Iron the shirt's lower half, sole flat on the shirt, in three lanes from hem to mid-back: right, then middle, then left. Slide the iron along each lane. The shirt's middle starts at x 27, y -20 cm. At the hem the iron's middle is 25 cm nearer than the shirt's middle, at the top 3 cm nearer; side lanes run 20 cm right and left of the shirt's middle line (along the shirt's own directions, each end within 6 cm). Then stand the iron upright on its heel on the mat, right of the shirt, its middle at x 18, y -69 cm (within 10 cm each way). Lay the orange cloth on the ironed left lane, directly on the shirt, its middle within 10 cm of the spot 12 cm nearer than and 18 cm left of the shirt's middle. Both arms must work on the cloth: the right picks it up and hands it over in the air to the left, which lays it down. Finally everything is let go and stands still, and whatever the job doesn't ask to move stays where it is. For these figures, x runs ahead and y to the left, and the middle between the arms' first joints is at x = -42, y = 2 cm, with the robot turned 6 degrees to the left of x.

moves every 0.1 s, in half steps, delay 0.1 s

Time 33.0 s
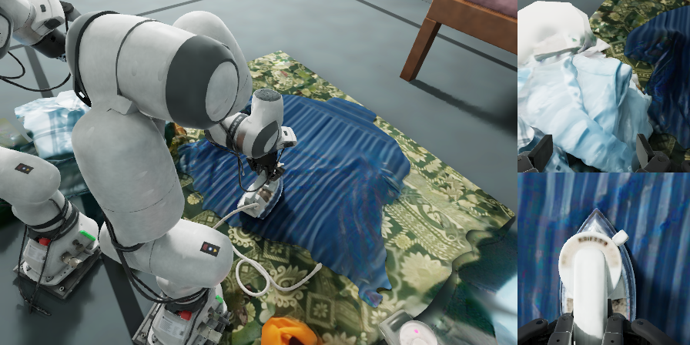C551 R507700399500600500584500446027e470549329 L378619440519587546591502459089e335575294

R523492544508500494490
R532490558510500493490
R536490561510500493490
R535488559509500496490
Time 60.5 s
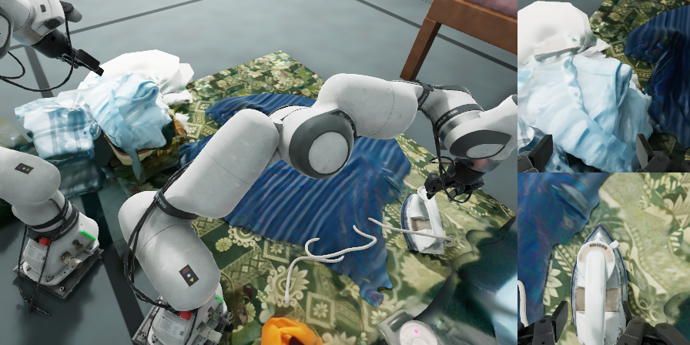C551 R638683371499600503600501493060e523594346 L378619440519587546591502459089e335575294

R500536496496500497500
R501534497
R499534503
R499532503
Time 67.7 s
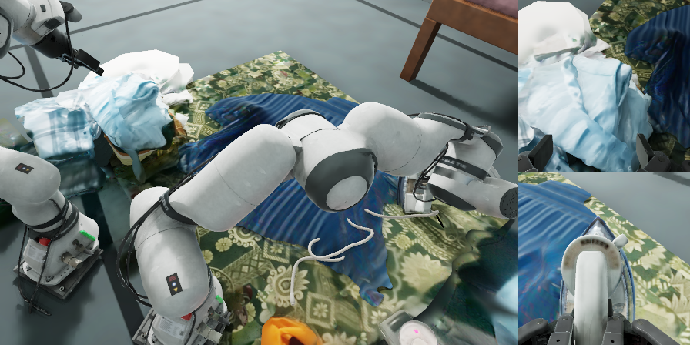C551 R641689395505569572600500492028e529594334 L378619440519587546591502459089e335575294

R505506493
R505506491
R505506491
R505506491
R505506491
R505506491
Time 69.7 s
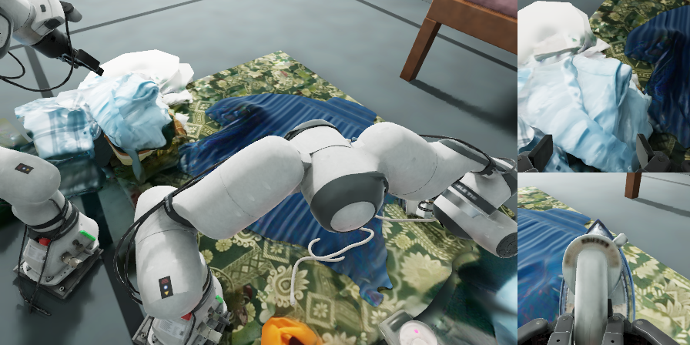C551 R641688388507550586600500492028e532595324 L378619440519587546591502459089e335575294

R498498472521500499490
R498498472521500499490
R498498472520500499490
R495498476520500499490
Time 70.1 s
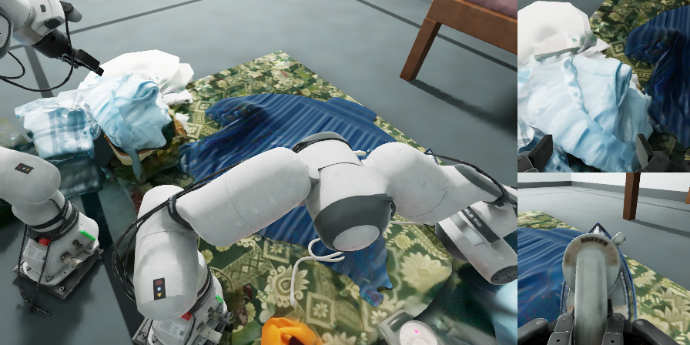C551 R641687384508537593600500492028e534597319 L378619440519587546591502459089e335575294

R497500484513500498490
R497502488511498499490
R496502491508498498490
R496502487513498498490
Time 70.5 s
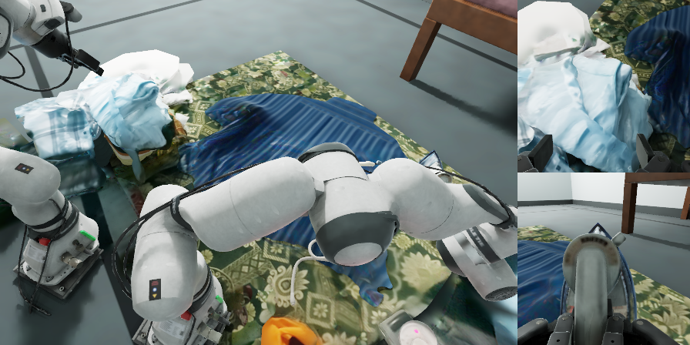C551 R641686380508527596600500492028e536600314 L378619440519587546591502459089e335575294

R496502487509500500490
R497502488509500500490
R495502489509500500490
R495502489508498498490
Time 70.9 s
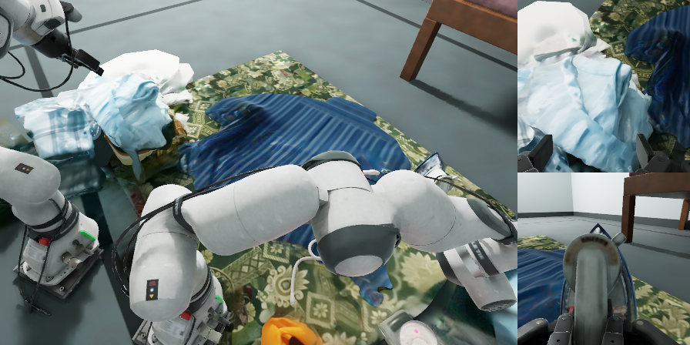C551 R641686378509520598600500491028e537602312 L378619440519587546591502459089e335575294

R496502495
R496502502
R496502502
R496502502
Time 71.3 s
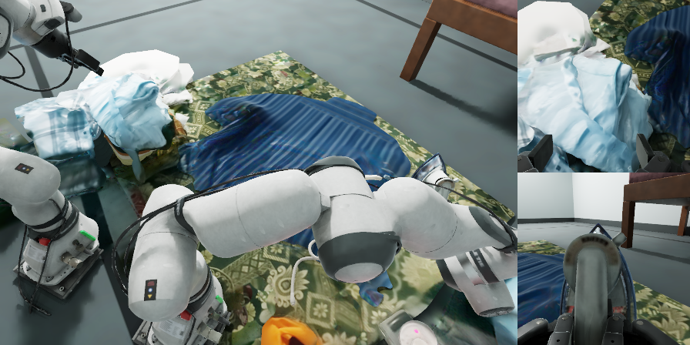C551 R641686377508517598600499492028e538604310 L378619440519587546591502459089e335575294

R496502502
R496502502
R496502500
R496502500
R496502500
R496502500
R496502500
R496502500
R496502500
R496506497
R497510495503500501490
R497512490507500501490
R498516486509500500490
R498516481509500500490
R498516481508500498490
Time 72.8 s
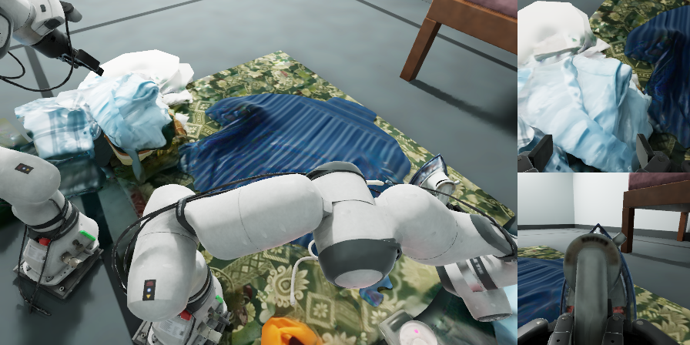C551 R640686375508511599600500492028e538607308 L378619440519587546591502459089e335575294

R497518479506500499490
R497518479506500499490
R498518481504500500490
R498518483504500500490
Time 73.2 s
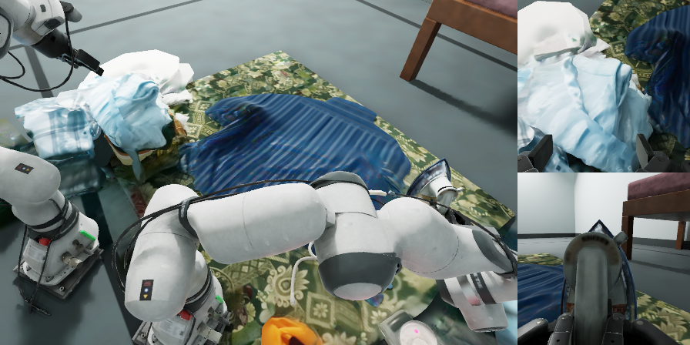C551 R640686371508506600600499492028e539610305 L378619440519587546591502459089e335575294

R498518483
R498518483503500501490
R498516483
R498516483
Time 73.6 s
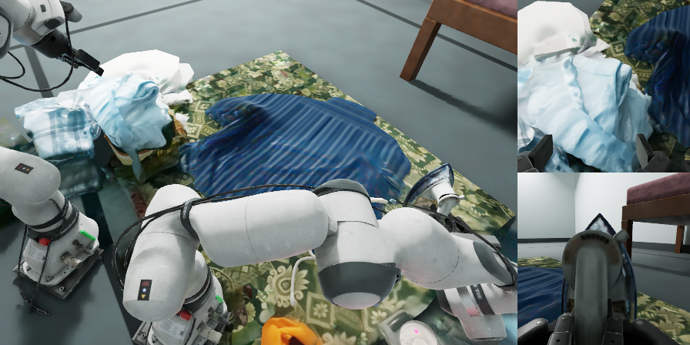C551 R640688367508502600600500492028e539612303 L378619440519587546591502459089e335575294

R498514483
R500510487
R499506494
R500504491
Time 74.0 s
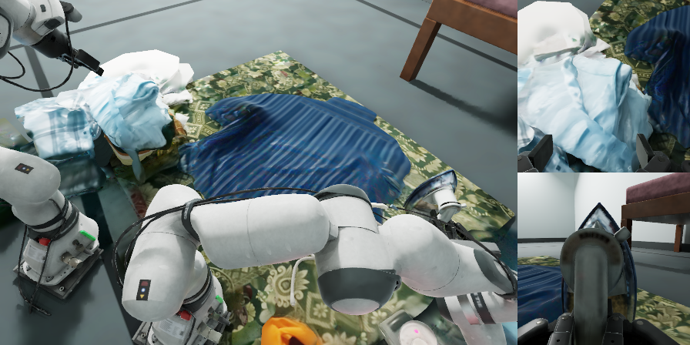C551 R639690363508503600600500492027e540614301 L378619440519587546591502459089e335575294

R499504489
R499504489
R499500489
R500496491
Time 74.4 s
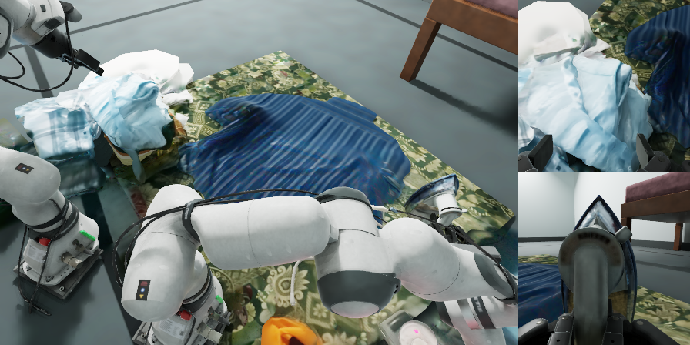C551 R639691361508503600600500492027e540614301 L378619440519587546591502459089e335575294

R499494494
R500494496
R500494496
R502494495
R500494496
R503494496
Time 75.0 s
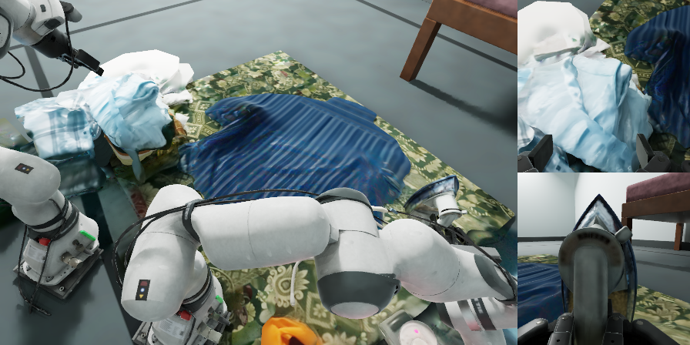C551 R639691361508503600600500492027e540615300 L378619440519587546591502459089e335575294

R502494499
R502494499
R502496499
R502496499
R502496499
R503496501
R503496501
R503496501502500499523
R503496501502500499523
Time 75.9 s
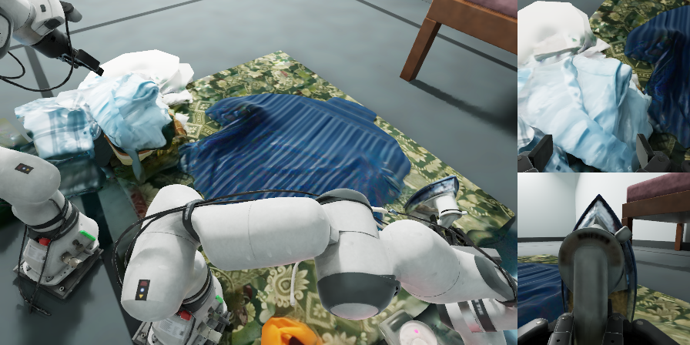C551 R639691360508503600600500492027e540615300 L378619440519587546591502459089e335575294

R503496501502500499523
R498510501498500501515
R495510504498500501505
R499504503
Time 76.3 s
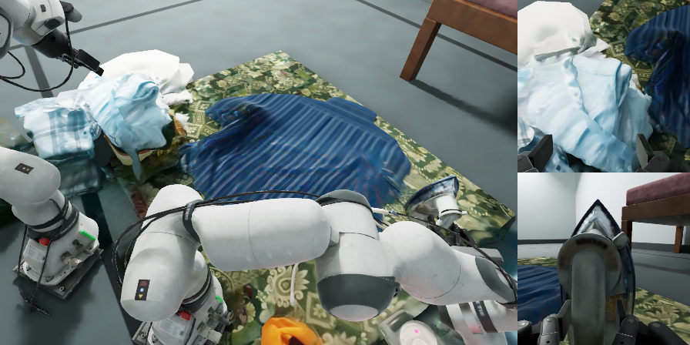C551 R639690360508502600600500492051e540615300 L378619440519587546591502459089e335575294

hold
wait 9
R499498485494500501500
R498496472487500502500
R496490455483500502500
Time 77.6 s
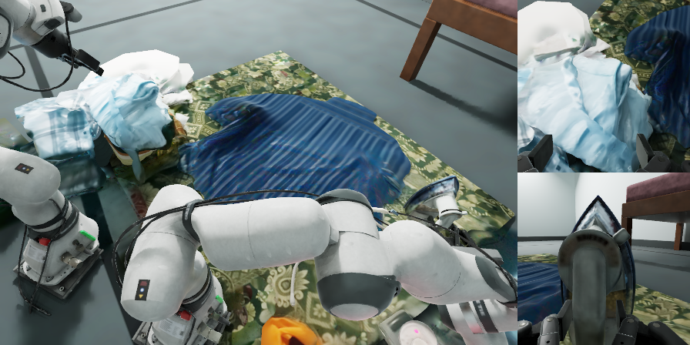C551 R639691358508505600600500492051e539613300 L378619440519587546591502459089e335575294

R495490452480500501500
R493486448477504502500
R494476450476506505500
R493458452472512507500
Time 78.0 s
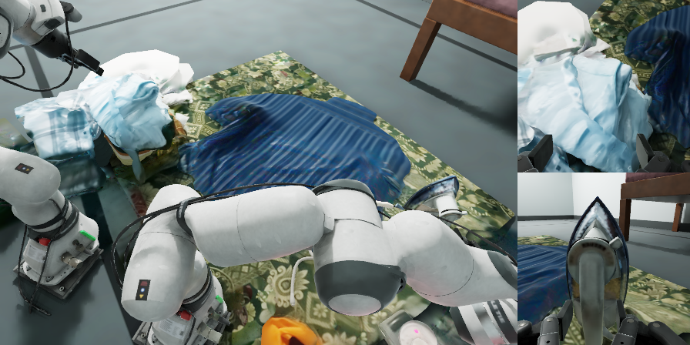C551 R638687346510523597599500490051e535600300 L378619440519587546591502459089e335575294

R495448452469516506500
R492440451468518507500
R492438451468518507500
R494452459474516506500
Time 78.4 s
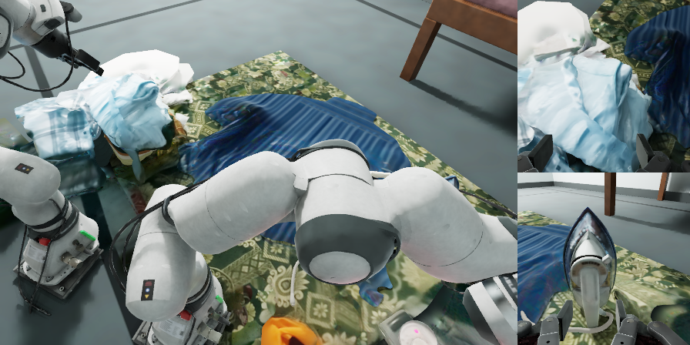C551 R638676336519543588598500479051e528583303 L378619440519587546591502459089e335575294

R493462468480514505500
R497484484490506503500
R498496496
R501506502
